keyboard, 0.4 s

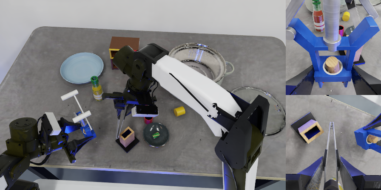R -57 553 329, -37 92 -13, -90 -39 -20, 22. L -176 609 289, 75 42 51, 56 0 -83, 46. Camera 726, 1 81 58, 100 -1 0

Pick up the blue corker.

R> d3 r7 s8 i12 q10 l3 x22 L> x46
